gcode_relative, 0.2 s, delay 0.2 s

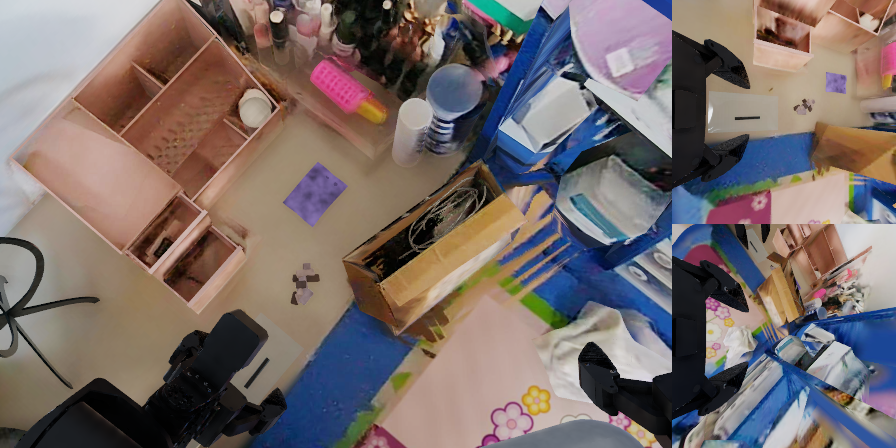R 265 -231 238, 56 7 -83, 16 -99 2, 92. L 257 168 0, 34 -28 -90, -64 -76 -1, 86. Camera 167 61 1023, 26 0 -97, -1 -100 0

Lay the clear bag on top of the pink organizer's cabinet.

T2 G91 G1 X-0.5 Y0.9 Z3.2 A0.0 B0.0 C0.0 S80.6
